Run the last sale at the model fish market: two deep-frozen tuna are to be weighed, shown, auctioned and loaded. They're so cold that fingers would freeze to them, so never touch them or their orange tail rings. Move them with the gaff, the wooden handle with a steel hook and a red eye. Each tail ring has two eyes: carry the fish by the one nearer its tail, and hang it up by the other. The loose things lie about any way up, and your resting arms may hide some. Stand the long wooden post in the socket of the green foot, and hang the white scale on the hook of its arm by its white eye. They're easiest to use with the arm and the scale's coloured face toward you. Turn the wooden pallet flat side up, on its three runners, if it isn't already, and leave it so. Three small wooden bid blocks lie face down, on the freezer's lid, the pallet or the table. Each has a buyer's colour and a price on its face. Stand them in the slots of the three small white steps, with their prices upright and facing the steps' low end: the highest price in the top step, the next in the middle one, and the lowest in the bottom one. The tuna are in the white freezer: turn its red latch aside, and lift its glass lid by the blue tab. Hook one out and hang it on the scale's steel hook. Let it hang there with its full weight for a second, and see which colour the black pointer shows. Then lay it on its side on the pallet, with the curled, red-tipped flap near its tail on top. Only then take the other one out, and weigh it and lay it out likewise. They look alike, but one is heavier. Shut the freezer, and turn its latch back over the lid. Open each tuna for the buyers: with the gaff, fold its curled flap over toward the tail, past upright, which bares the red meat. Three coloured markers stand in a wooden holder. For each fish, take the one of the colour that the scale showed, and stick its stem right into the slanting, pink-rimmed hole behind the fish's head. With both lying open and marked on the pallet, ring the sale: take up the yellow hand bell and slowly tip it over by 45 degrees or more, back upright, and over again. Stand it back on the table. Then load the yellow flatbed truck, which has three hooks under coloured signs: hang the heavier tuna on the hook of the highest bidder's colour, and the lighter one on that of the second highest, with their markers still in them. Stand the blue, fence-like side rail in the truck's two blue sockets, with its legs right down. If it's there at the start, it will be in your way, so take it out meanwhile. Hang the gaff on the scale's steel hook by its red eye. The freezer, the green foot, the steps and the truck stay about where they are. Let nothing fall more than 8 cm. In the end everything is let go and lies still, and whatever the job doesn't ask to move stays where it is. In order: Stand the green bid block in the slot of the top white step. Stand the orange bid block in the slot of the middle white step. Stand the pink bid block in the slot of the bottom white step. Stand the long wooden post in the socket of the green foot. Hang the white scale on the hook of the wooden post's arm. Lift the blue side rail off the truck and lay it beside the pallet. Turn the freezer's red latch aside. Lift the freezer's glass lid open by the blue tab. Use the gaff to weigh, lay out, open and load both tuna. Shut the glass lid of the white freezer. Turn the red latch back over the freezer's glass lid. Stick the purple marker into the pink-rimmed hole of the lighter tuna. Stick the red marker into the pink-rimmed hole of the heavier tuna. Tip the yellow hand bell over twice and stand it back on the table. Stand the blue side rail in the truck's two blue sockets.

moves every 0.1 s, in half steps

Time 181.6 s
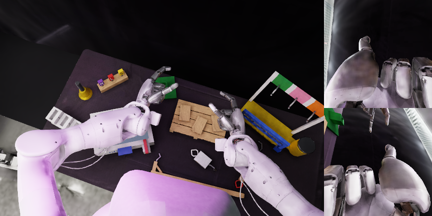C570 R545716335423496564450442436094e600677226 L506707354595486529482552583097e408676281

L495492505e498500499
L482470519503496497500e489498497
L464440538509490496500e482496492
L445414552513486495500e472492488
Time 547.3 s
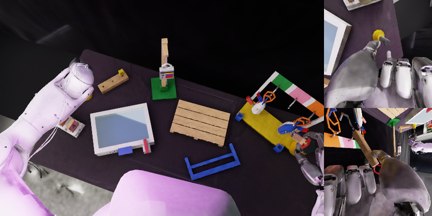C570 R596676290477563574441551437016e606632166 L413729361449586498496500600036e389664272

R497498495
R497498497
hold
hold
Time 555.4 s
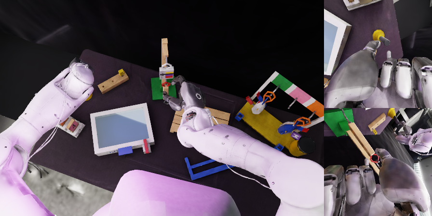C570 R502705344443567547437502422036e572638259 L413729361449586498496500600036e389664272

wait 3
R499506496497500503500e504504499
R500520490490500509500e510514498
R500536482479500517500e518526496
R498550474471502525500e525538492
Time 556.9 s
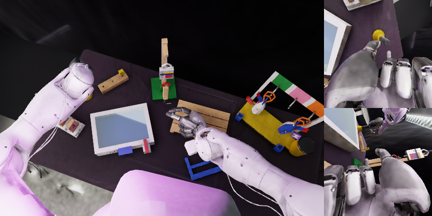C570 R504723327405509530477414454036e589667245 L413729361449586498496500600036e389664272

R570494502483534568500e529550448
R586496508488538561500e525544449
R595500508492540551500e521536452
R596504506494538545500e518528457
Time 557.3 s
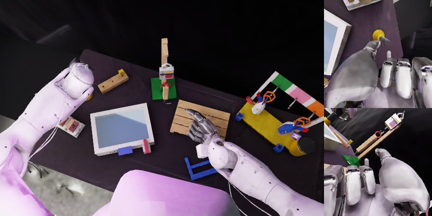C570 R522722328422471556509407464036e595676234 L413729361449586498496500600036e389664272

R587508502496532534500e514522464
R567508498497526523500e510514473
R541504498499516513500e505508485
R515502501501504504500e501502496
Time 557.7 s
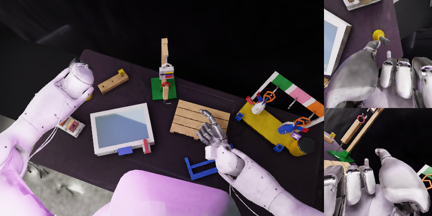C570 R537724328441459570520409463036e597680228 L413729361449586498496500600036e389664272

hold
hold
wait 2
R498498499499502502500e500502498
R491494498497504513500e497506497
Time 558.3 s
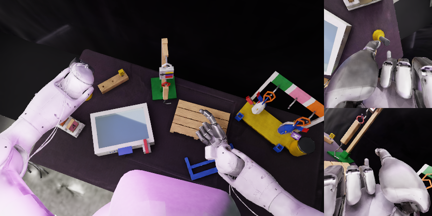C570 R537723328442458570521410463036e597680228 L413729361449586498496500600036e389664272

R485488495496506526500e495514495
R480482493496506536500e492522492
R479478491494510545500e489528488
R481476490491514556500e486534485
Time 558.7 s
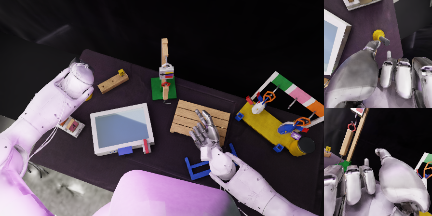C570 R533719327464446576547419464036e595685225 L413729361449586498496500600036e389664272

R487476489491518564500e483538479
R497480486488522569500e480542476
R511488485484526572500e480542470
R522496482483532574500e477544466
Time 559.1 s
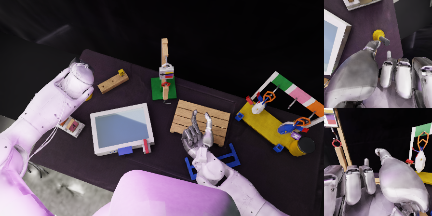C570 R534716324503445583573445461036e592693221 L413729361449586498496500600036e389664272

R531508476481536576500e475544463
R538522470479538577500e474542459
R541536463475540576500e473540455
R542548453473542574500e474536451
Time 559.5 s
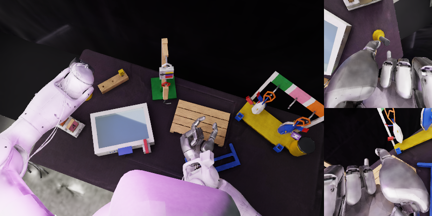C570 R543723316558483580579489440036e585703210 L413729361449586498496500600036e389664272

R538558444472542573500e473532449
R532564437469540567500e473530447
R524566430468540563500e473526447
R515564426469538559500e475520448
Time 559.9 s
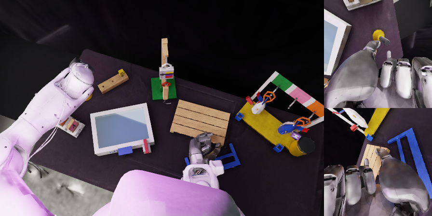C570 R548737301576535555557508418036e580710199 L413729361449586498496500600036e389664272

R508558424469534553500e478516450
R501552426472530546500e479512454
R496544431474526539500e480510460
R494534440477522532500e483506465
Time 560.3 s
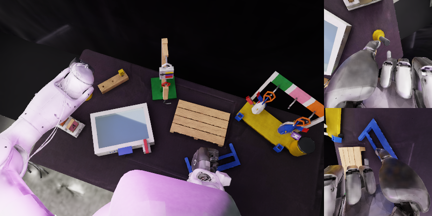C570 R548747285567568528535505406036e575712189 L413729361449586498496500600036e389664272

R493524452482518527500e488504474
R494516465486512520500e491502480
R495508481492506510500e495502489
R498504492e497500497
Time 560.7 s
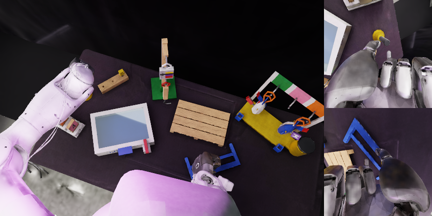C570 R547750279560578517527500404036e574713186 L413729361449586498496500600036e389664272

hold
hold
hold
hold
R504504501500500500537
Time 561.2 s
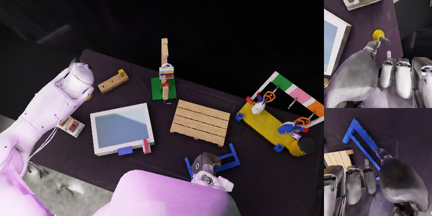C570 R547750279560578517527500404046e573713185 L413729361449586498496500600036e389664272

R511508502500500500537
R513510501500500500516
R513510503
R515514505
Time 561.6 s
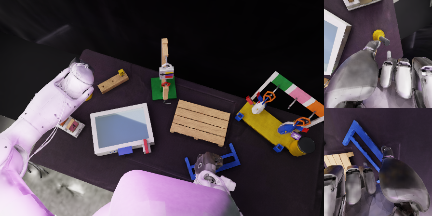C570 R550752279560578517527500404071e574712184 L413729361449586498496500600036e389664272

R517516504
R511512502
R504506501e488504493
R502506500e486506493
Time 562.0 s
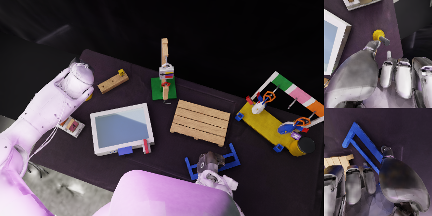C570 R552754280560578517527500404071e573712183 L413729361449586498496500600036e389664272

R500508498500500500485
R500510500500500500485
R500506502500500500460
R500502500500500500460
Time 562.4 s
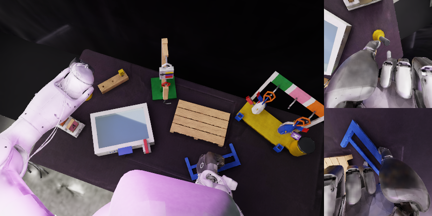C570 R551756280560578517527501404054e572713183 L413729361449586498496500600036e389664272

R500502498500500500460
R500502498500500500460
R500502498498500500460
hold
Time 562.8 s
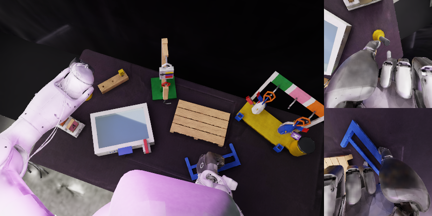C570 R551756280560578517527501404054e572713183 L413729361449586498496500600036e389664272

hold
R500490498
R500478500
R502482501
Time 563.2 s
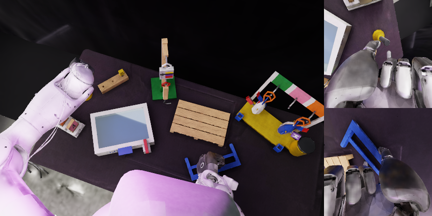C570 R551753279559579517527500404054e573712183 L413729361449586498496500600036e389664272

R502480501
R500472502
R501470504
R502472501
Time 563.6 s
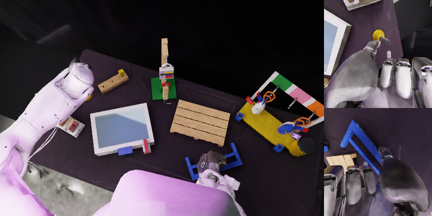C570 R551748279559579517527500404054e574712184 L413729361449586498496500600036e389664272

R502474501
R500486502
R500496502
hold
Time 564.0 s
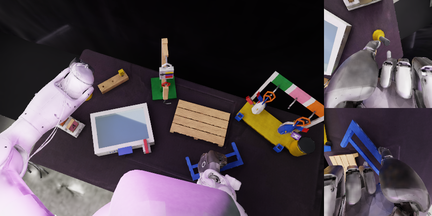C570 R551746279560579517527500404054e576711185 L413729361449586498496500600036e389664272

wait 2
R510492508506494492490e508496500
R526474523516478473490e530484495
R537454532524458455490e549468490
R535442535526444444490e560456485
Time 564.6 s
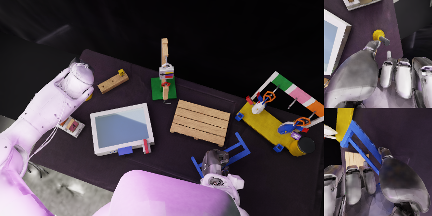C570 R558739285570558542549503413054e583707184 L413729361449586498496500600036e389664272

R521446526521442441490e561452487
R506458515515450451490e549456490
R499476506507468470490e531470493
R500492502501488487490e512488497
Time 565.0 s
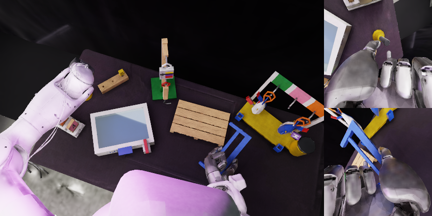C570 R560731288567532567573492432054e592699182 L413729361449586498496500600036e389664272

hold
hold
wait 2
R501496504501496498490e502498500
R503492514503492489490e505496505
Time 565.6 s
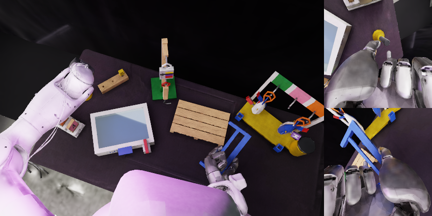C570 R560731289566531569574491433054e592699182 L413729361449586498496500600036e389664272

R508486527507484478490e507494511
R511480538511476469490e512492514
R513478544511472460490e514490517
R516480548509468451490e515488521
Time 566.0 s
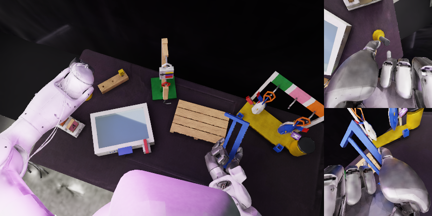C570 R563726298556507583581473448054e595697185 L413729361449586498496500600036e389664272

R518484547505466443490e518484522
R521490544500466438490e518482524
R531496542497466435490e518480522
R540504538492470432490e520478522
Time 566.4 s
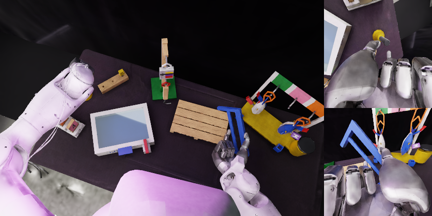C570 R569723308530486594569435469054e599693190 L413729361449586498496500600036e389664272

R551512531486476431490e518478522
R562514526482480434490e517478519
R571514520481486439490e516478515
R576512515482492443490e513480513
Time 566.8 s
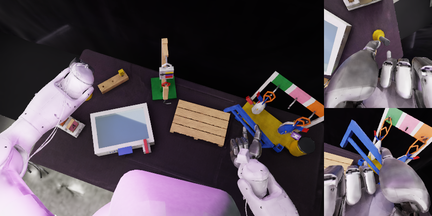C570 R581725314511489599536408485054e602689194 L413729361449586498496500600036e389664272

R574508509482496449490e511482512
R565504505484498461490e508486508
R550500502487500472490e505490505
R529500501492500483490e503494503
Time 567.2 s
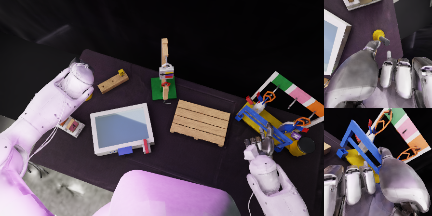C570 R594726315507498600506400498054e604685196 L413729361449586498496500600036e389664272

R511500502499500494490e502498501
hold
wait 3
R500502500
R501504498
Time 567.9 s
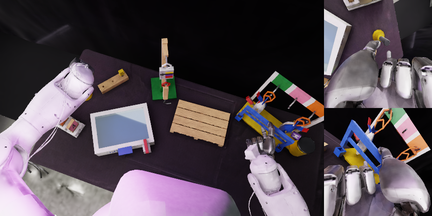C570 R595726315507499600503400498054e604685196 L413729361449586498496500600036e389664272

R501506498
R501508498
R500508498
R500508498
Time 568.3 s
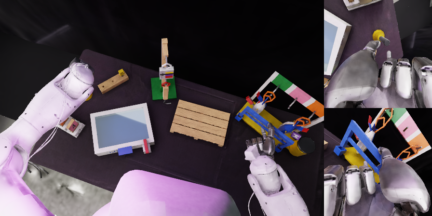C570 R596728315507499600503400498054e604685196 L413729361449586498496500600036e389664272

R500506498
hold
hold
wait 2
R500506500
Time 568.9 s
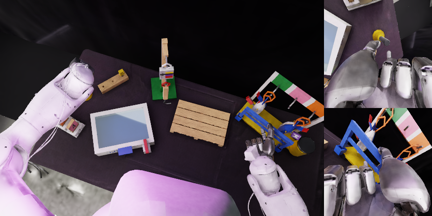C570 R596729315507499600503400498054e604686196 L413729361449586498496500600036e389664272

R500512500
R500512500
R500510500
R500510500
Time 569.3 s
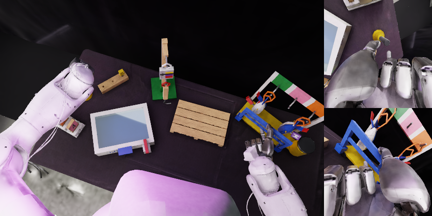C570 R596731315507499600503400498054e603686196 L413729361449586498496500600036e389664272

R498510500
R498508500
R500506500
R500506500
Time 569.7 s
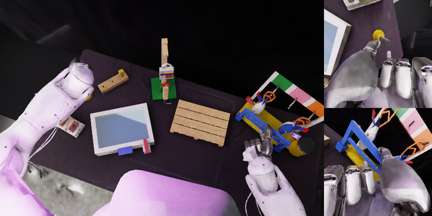C570 R596732315507499600503400498054e603687196 L413729361449586498496500600036e389664272

R500506500
R500506498
R500506498
R500506500
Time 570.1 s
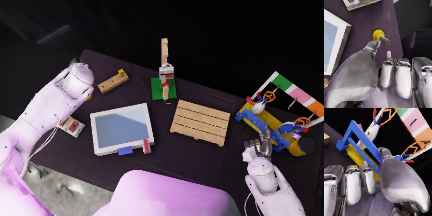C570 R596734315507499600503400498054e602688196 L413729361449586498496500600036e389664272

R500506500e491512496
R500506500e491514496
R500508500
R500506500
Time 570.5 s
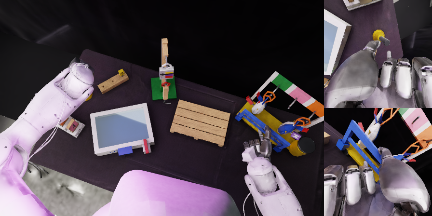C570 R596735315507499600503400498054e601689196 L413729361449586498496500600036e389664272

R498506500
R500504500
hold
hold
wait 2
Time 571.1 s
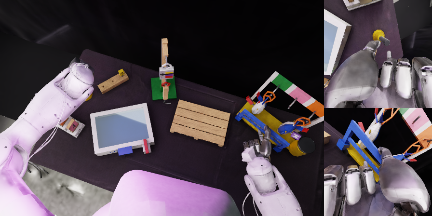C570 R596736315507498600503400498054e601689196 L413729361449586498496500600036e389664272

R500502500500500500524
R500502500500500500524
R500500500498500500517
hold
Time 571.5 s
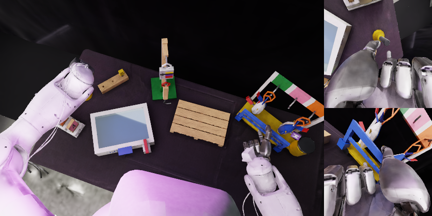C570 R596736315507499600504400499071e601689195 L413729361449586498496500600036e389664272

hold
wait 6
R501502477e506492482
R499504428e518470448
R498504396e526450430
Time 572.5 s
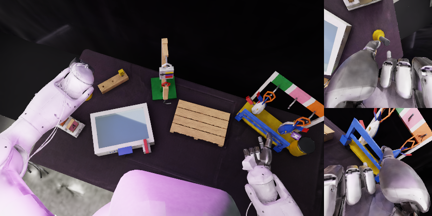C570 R595736304507499600504400499071e603686190 L413729361449586498496500600036e389664272

R496502417e520454448
R498502466e508480482
R501500496
hold
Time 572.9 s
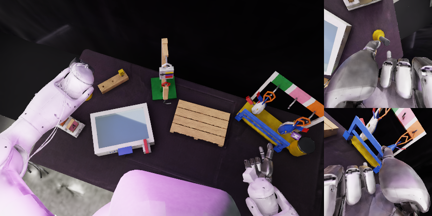C570 R595736297507499600503400499071e606681184 L413729361449586498496500600036e389664272

hold
hold
hold
hold
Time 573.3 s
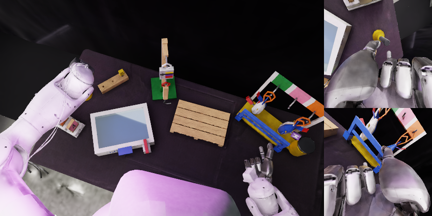C570 R595736297507499600503400499071e606681184 L413729361449586498496500600036e389664272

hold
hold
hold
hold
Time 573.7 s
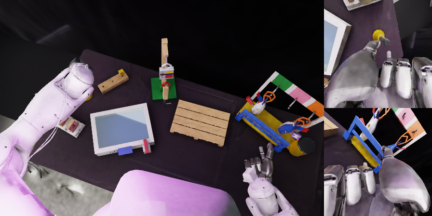C570 R595736297507499600503400499071e606681184 L413729361449586498496500600036e389664272

hold
hold
hold
hold
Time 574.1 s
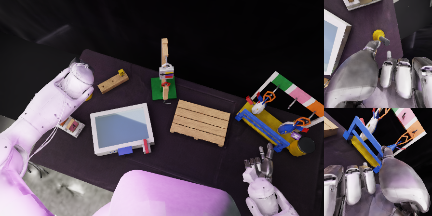C570 R595736297507499600503400499071e606681184 L413729361449586498496500600036e389664272

done
